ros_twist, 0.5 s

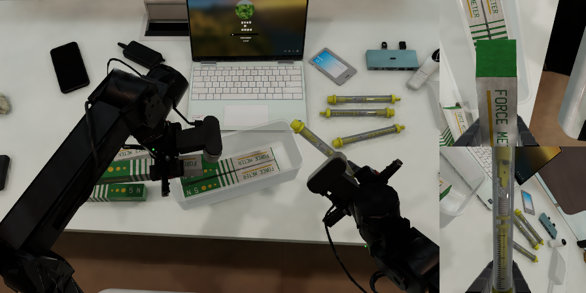R 311 -176 148, 88 12 -46, 43 -63 65, 18. L 300 153 175, 1 -12 -99, -99 -15 1, 32. Camera 3 4 850, 45 9 -89, 5 -100 -7

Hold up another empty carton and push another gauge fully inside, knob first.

right_twist: {linear: {x: -0.012, y: 0.008, z: 0.007}, angular: {x: -0.23, y: -0.20, z: 0.17}}
right_gripper: {position: 0.004}
left_twist: {linear: {x: -0.023, y: -0.090, z: 0.009}, angular: {x: -0.05, y: -0.02, z: -0.24}}
left_gripper: {position: 0.027}
